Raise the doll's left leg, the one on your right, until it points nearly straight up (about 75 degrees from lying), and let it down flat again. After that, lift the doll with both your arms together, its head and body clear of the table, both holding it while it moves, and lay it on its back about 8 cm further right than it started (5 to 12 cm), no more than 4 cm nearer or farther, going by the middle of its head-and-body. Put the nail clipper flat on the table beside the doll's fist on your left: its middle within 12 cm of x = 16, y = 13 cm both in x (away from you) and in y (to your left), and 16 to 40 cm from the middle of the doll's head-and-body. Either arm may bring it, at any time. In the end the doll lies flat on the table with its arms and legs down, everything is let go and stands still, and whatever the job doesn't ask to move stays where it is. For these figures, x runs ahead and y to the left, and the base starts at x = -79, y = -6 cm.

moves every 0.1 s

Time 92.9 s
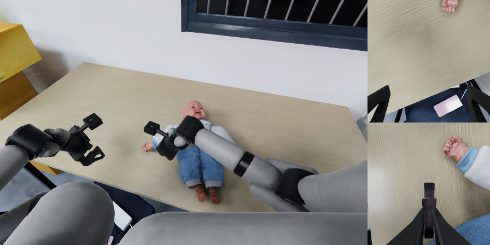C546 R476647354455587520542501591011e557588289 L421632349523587543576512436089e409568243

R473519511
R473522511
R477524510
R481522507
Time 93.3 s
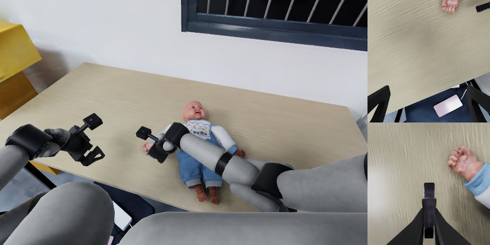C546 R468658357455587520542501591011e546586291 L421632349523587543576512436089e409568243

R484517506
R488514505
R490511503
R493509503
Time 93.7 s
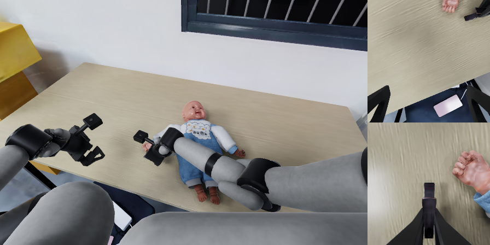C546 R464664359455587520542501591011e539584292 L421632349523587543576512436089e409568243

R495507502
R497506502
R496505502
R497505502
